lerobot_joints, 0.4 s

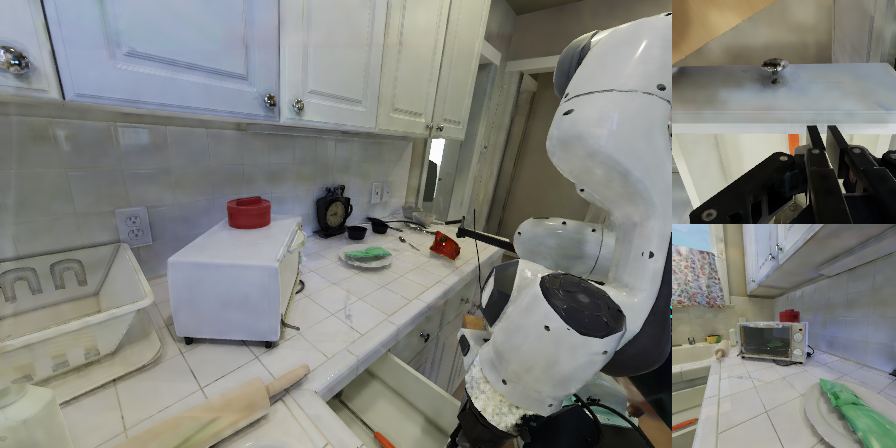R joints 75 -1 -20 -160 -30 152 112, 222 283 -20, 14 -17 -98, 48 87 -8, 10. Camera 326 628 448, 30 -90 -30, -94 -33 6
{"j1.pos": 75.1, "j2.pos": -1.3, "j3.pos": -20.2, "j4.pos": -159.6, "j5.pos": -30.3, "j6.pos": 152.1, "j7.pos": 111.7, "grip.pos": 12}

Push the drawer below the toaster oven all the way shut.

{"j1.pos": 77.1, "j2.pos": 8.3, "j3.pos": -17.4, "j4.pos": -157.5, "j5.pos": -33.8, "j6.pos": 157.2, "j7.pos": 121.2, "grip.pos": 12}
